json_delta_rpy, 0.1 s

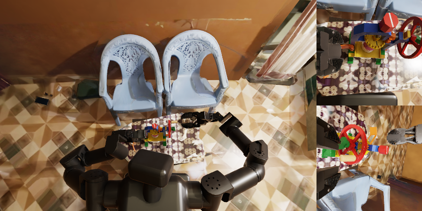R 442 -179 290, 5 87 -49, 98 4 17, 35. L 332 120 268, 21 -31 -93, -98 -10 -19, 0. Camera 35 -27 1405, 43 2 -90, 2 -100 -1

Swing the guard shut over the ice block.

{"right": {"grip": 0.41}, "left": {"position": {"x": 6.1, "y": 11.3, "z": -11.1}, "rotation": {"roll": 0.5, "pitch": 1.6, "yaw": -1.0}}}
